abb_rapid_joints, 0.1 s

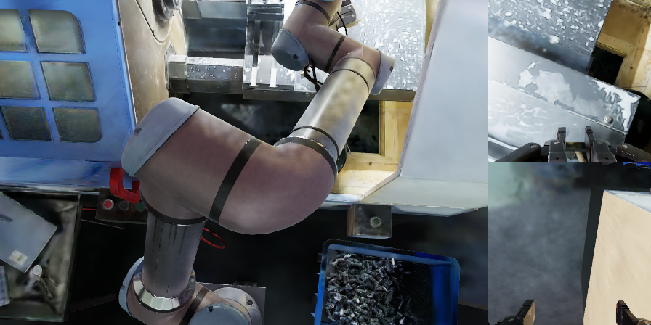R joints 46 -126 110 -95 -70 -41, 376 -438 735, 48 0 -88, -2 100 -1, 87. L joints 65 -57 91 -125 -94 -135, 651 206 360, 0 -7 -100, -93 -35 3, 23. Camera 146 307 1351, 22 6 -97, 7 -100 -5
T_ROB_R: MoveAbsJ [45.8,-126.3,110.4,-94.9,-70.5,-41.0], vmax, fine, tool0;
T_ROB_R: g_MoveTo 87.1;
T_ROB_L: MoveAbsJ [64.8,-57.0,90.6,-125.3,-94.0,-135.4], vmax, fine, tool0;
T_ROB_L: g_MoveTo 23.4;

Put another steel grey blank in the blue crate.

T_ROB_R: g_MoveTo 87.2;
T_ROB_L: MoveAbsJ [57.8,-67.0,104.4,-128.5,-93.2,-125.8], vmax, fine, tool0;
T_ROB_L: g_MoveTo 0.3;
